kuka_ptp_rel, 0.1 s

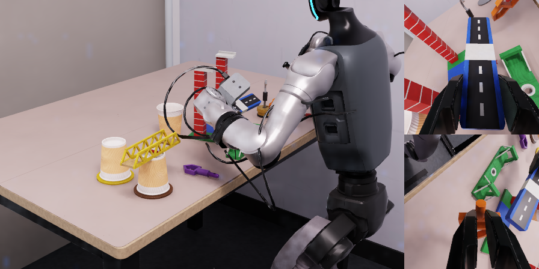R joints -5 -61 -6 -23 3 -40 70, 178 -116 100, 9 71 -70, 51 57 65, 9. L joints -18 51 -7 -18 -13 -4 -60, 248 53 99, 23 -90 -37, -86 -1 -51, 36. Camera -489 1169 564, 55 -75 -37, -80 -60 1

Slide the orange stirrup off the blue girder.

R: PTP_REL {A1 -0.31, A2 0.59, A3 0.41, A4 -2.18, A5 -5.00, A6 -3.40, A7 0.59}
R: GRIP(0.0)
L: GRIP(24.0)
